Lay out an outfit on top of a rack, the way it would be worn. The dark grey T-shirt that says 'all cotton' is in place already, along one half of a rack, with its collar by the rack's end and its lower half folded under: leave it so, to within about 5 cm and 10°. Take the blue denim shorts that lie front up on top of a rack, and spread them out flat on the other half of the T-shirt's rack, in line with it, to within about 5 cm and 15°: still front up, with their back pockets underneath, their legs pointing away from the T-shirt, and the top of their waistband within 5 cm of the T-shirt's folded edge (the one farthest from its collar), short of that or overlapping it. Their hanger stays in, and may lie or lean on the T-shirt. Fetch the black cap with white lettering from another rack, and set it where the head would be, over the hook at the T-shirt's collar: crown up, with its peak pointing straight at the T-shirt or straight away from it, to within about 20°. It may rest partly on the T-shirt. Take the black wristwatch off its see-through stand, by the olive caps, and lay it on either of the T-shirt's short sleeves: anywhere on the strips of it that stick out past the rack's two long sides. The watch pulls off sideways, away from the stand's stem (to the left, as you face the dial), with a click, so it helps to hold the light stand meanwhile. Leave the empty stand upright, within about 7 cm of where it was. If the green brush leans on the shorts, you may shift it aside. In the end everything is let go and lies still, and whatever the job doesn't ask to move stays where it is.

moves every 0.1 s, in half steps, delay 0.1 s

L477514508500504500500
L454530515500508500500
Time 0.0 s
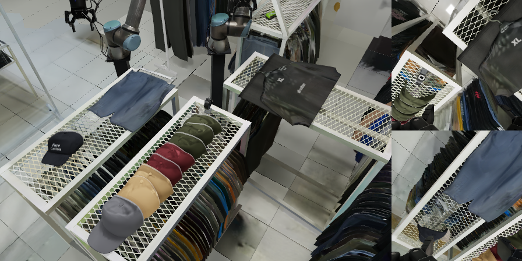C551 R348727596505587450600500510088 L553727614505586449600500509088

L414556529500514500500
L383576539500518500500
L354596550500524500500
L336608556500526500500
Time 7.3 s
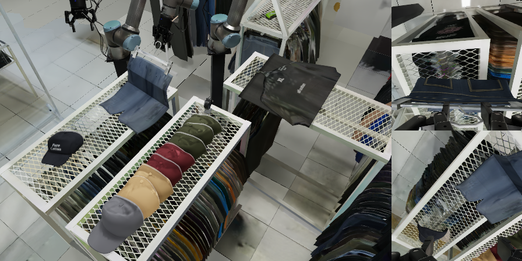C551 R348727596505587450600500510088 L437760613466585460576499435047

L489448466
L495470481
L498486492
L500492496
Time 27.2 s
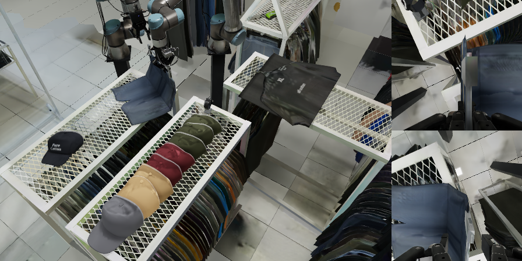C551 R414764632522593471584498555050 L448785589505600498413504450009

R341468379461472508515 L497440494494494515492
R334484363459470511516 L496402491488492525492
R332494355458470513511 L496374486486490533492
R334502347459470516512 L497352482480486539492
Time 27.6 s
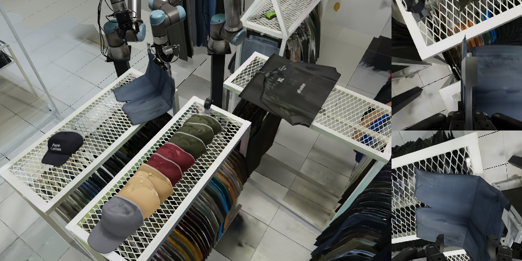C551 R396761617523589459576510564065 L447778588499600495415496448009

R336510344458470517508 L496340479478486543492
R342518338460472521507 L500330472473482547492
R345526335461474524505 L501324466468480551492
R350534331462476526500 L506318457462478554492
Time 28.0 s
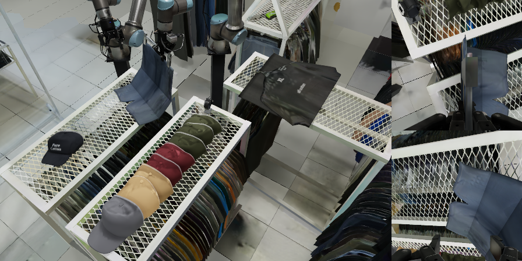C551 R375762595522581446565529570074 L447756585479596483422473444009

R357542328462478529500 L510316450456476557492
R360546325462478529500 L511314444453474558492
R366550324463478532500 L513314441451472557492
R367556327464478535500 L513318438451470553492
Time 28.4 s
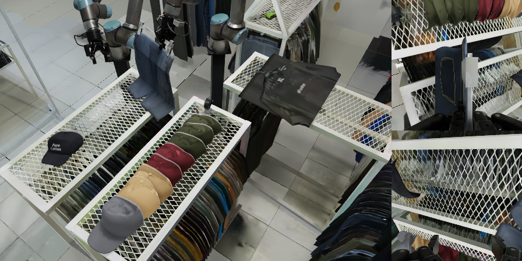C551 R360766576518575437556545570075 L447736579462585465435448444009

R368562328465478537500 L513322436453470549492
R366568331463478544500 L511330437457470542492
R364576335463478548500 L511334437459470539492
R366586340463478553500 L508350442463472532492
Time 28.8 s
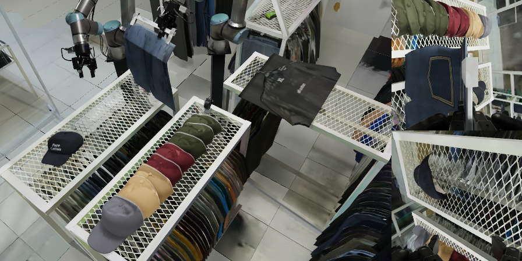C551 R344774555513568427540563566075 L449716572452568445454427449009

R365594346462478559500 L507364448467474529492
R369602351461478560500 L503402463476482521492
R371608355461478563500 L502436476485488514492
R397616362464484551500 L501464487492494507492
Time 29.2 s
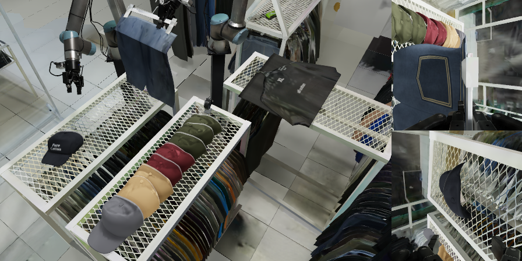C551 R325786534504556417514582556075 L449700566452555432468416455009

R422622370465488540500 L500482493495496504492
R453616390472494525500 L500492496
R476608405476496514500 L499496497
R488580436484498507500
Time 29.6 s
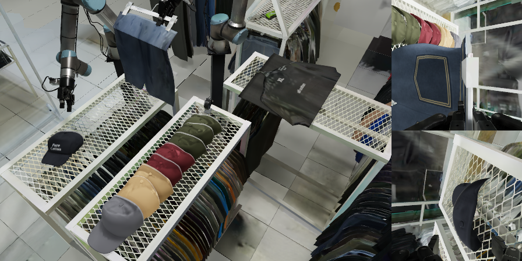C551 R318800520501545411501589545075 L450699565452553430470415456009

R496552459489498503500
R499530478495500501500
R502514489
R501508494
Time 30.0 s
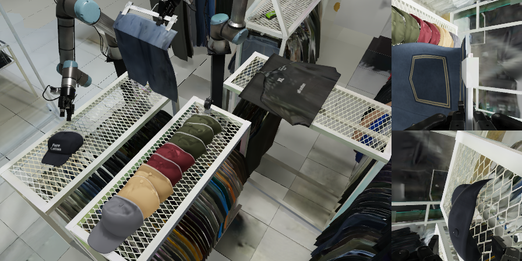C551 R317804516501542409500591542075 L449698565452553430470415457009

R501504498
hold
hold
hold
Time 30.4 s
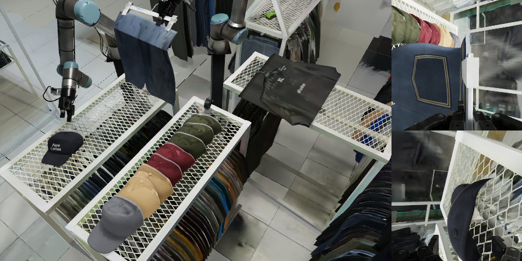C551 R317805516500542409500591542075 L449699565452553430470415456009

hold
hold
hold
hold
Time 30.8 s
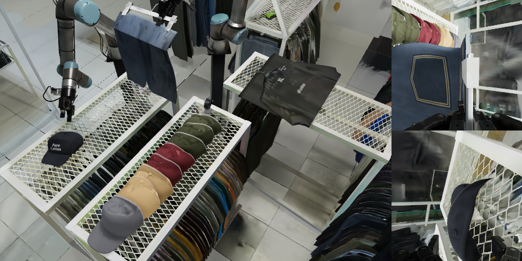C551 R317805516500542409500591542075 L449699565452553430470415456009

hold
hold
hold
hold
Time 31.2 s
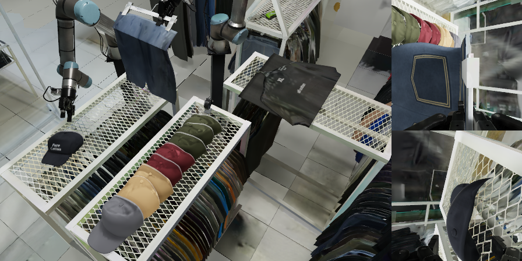C551 R318805516500542409500591542075 L449699565452553430470415456009

hold
hold
hold
hold
